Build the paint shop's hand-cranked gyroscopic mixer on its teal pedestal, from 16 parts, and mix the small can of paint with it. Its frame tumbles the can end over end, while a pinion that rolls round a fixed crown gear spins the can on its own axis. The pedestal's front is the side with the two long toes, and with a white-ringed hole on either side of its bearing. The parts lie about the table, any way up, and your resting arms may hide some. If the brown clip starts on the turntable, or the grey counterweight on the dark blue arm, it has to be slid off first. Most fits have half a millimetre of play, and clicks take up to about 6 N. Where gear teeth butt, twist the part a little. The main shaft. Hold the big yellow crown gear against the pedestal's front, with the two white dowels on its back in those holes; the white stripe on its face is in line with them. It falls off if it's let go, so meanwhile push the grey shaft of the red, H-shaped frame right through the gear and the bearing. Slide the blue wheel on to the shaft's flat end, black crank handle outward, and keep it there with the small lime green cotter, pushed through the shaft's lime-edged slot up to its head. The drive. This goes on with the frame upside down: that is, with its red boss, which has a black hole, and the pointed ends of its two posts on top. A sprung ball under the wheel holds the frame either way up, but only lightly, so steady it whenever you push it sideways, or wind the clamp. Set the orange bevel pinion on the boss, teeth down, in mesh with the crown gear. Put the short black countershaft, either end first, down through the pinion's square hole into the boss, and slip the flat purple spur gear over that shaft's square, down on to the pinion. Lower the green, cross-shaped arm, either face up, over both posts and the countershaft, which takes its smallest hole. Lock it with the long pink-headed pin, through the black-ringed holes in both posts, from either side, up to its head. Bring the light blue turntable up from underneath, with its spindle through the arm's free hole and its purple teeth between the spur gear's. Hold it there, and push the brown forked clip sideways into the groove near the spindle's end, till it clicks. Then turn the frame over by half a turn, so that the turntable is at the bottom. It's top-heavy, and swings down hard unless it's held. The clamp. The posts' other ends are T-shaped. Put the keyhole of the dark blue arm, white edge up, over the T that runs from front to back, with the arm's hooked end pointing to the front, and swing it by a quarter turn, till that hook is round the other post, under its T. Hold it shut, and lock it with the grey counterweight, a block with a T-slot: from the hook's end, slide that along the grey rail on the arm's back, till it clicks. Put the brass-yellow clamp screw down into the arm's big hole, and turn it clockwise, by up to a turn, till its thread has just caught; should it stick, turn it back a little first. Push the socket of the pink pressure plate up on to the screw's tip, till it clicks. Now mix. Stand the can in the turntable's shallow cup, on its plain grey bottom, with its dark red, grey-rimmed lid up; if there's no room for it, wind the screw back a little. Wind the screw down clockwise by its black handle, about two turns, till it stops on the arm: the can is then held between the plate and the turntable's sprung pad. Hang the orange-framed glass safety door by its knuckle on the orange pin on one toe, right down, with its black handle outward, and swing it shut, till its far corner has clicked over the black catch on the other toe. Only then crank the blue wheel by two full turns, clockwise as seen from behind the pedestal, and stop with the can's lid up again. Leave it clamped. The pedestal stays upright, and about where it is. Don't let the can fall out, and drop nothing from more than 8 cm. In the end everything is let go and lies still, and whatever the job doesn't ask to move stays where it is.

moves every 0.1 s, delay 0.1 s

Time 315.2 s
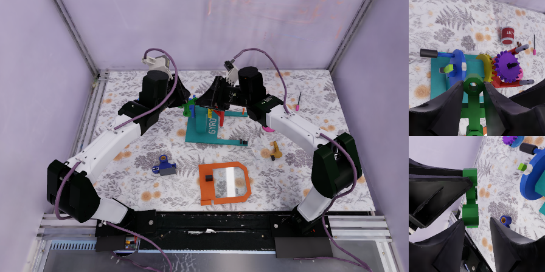C560 R493675388416532543549579536033 L482676397534542584588455486023

R489493505503500502500
R491492504503500502500
R492492504503500502500
R492492504503500502500
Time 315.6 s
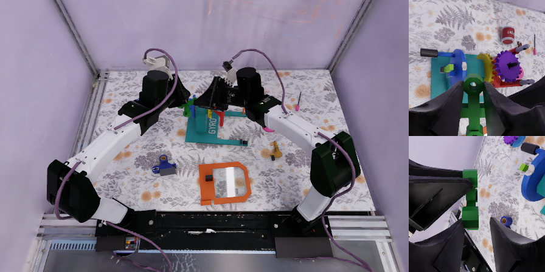C560 R492676388415531543548580536033 L482676396534542584588455487023

R492492504503500502500
R493492504
R495492503
R497492501
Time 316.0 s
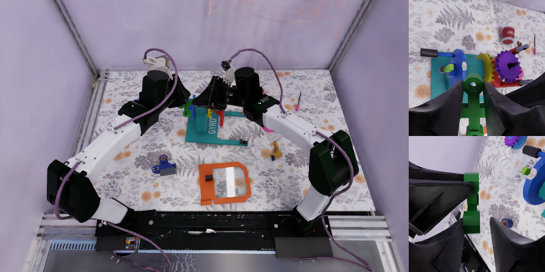C560 R491676389415530544548580537033 L482676396534542584588455487023

R499495500
R500498500
hold
hold
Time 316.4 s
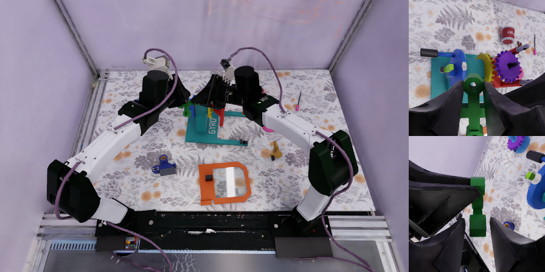C560 R490674389415529544547579539033 L482676396534542584588455487023

R501500499499500500467
R501500499499500500467
R501500499500500500479
R500499499500500500483
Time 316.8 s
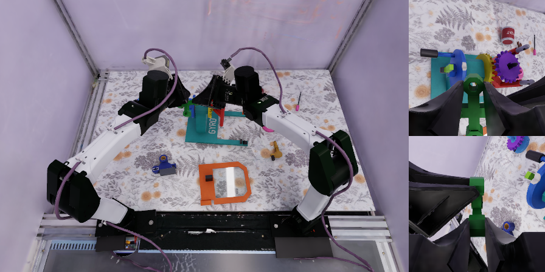C560 R490674389415529545547580538018 L482676397534542584588455487023

R500500499500500500483
R500500499500500500483
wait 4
L500500500500500500514
L500500500500500500514
L500500500500500500513
hold
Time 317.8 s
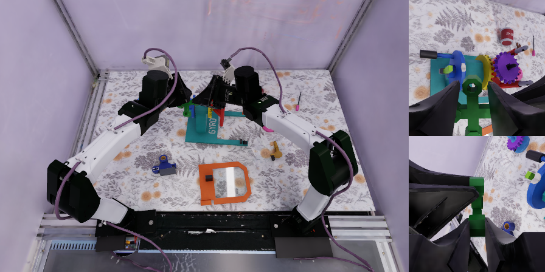C560 R490674389415529544547580538018 L482675397534541585588455486034

L499503499
L499503498
L500503498
L493495490
L486487482
L482479476
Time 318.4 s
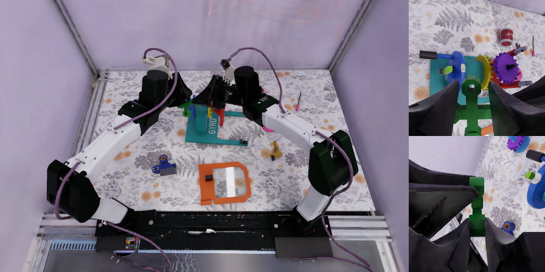C560 R490674389415529544547580538018 L482675396534541584588455486035

L479472473
L484480481
L491489490
L496498497497500502500
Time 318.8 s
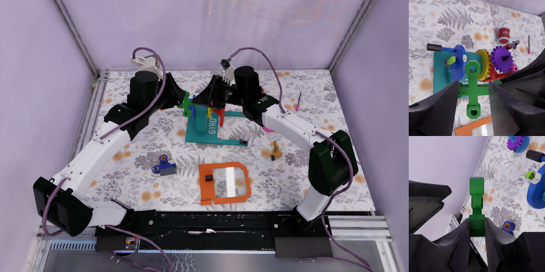C560 R490674389415529545547580538018 L477667389534539585588454486035

L498501499497500502500
hold
L499499502
L499500502
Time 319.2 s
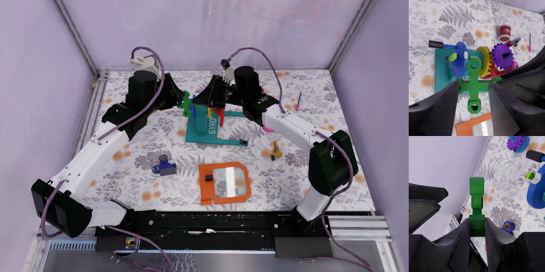C560 R490674389415529545547580538018 L477667388534541585588455487035

L499501502
L500503502
L500502501
hold
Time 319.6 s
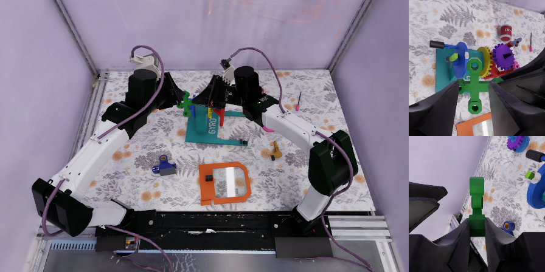C560 R490674389415529544547580538018 L476667389533543584588455488035

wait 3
R506495505498501503490
R512492511496502506490
R522483519492503512490
R529474525489503518490
